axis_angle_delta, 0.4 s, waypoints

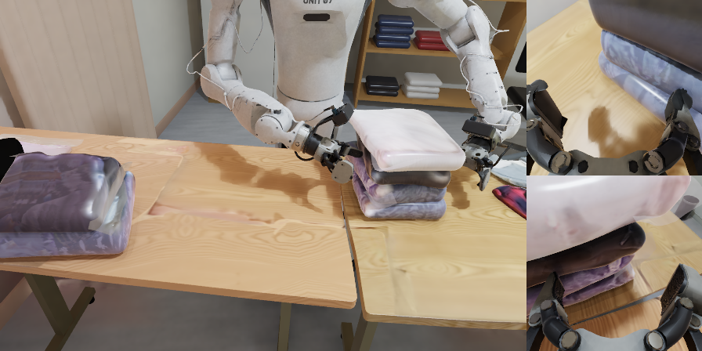R 360 128 124, 34 91 -25, 94 -33 7, 120. L 318 390 77, 70 -63 -34, -69 -71 -11, 120. Camera 1142 -62 622, -82 -5 -57, -8 100 1

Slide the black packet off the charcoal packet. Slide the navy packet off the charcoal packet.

right position: 0.1 -1.5 0.2; rotation: 0.86 0.49 0.15 0.4
left position: 0.3 -2.3 0.2; rotation: -0.19 0.09 -0.98 0.8; gripper: 12.0
